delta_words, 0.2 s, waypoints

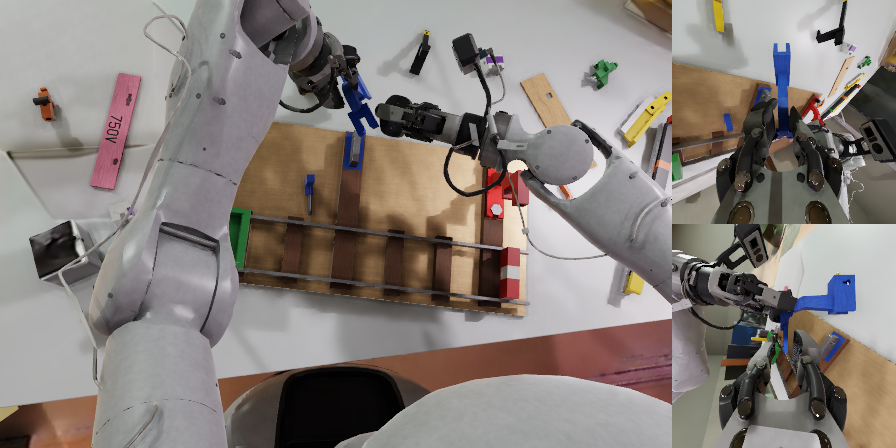R 166 714 343, -89 29 35, 40 86 32, 23. L 114 730 387, 52 85 9, 77 -52 36, 15. Camera 868, 13 96 24, 99 -14 0

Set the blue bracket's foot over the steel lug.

R tipaway 0 close 1 L right 1 tipaway 0 close 15
